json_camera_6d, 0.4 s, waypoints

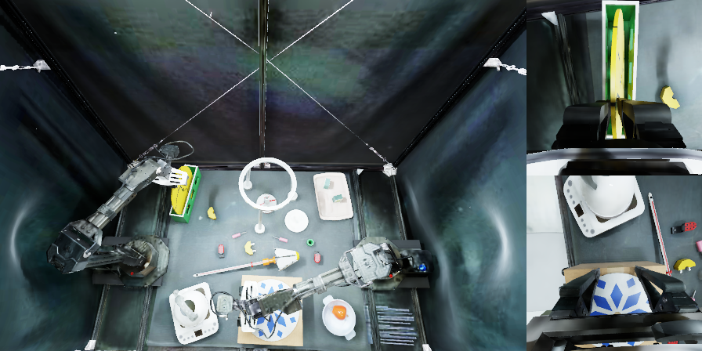R -78 458 1045, -42 37 83, 4 -90 43, 67. L -343 36 1146, 2 25 97, 99 14 -6, 5. Camera 1250, 1 -43 -90
{"right": {"position": [-0.078, 0.458, 1.045], "rotation": [-0.908, -0.214, -0.361, 0.043, -0.903, 0.427], "gripper": 0.067}, "left": {"position": [-0.343, 0.036, 1.146], "rotation": [0.146, -0.959, 0.244, 0.989, 0.135, -0.058], "gripper": 0.005}}

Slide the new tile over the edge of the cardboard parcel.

{"right": {"position": [-0.078, 0.462, 1.047], "rotation": [-0.906, -0.206, -0.370, 0.035, -0.907, 0.421], "gripper": 0.067}, "left": {"position": [-0.343, 0.036, 1.146], "rotation": [0.146, -0.959, 0.244, 0.989, 0.135, -0.058], "gripper": 0.000}}
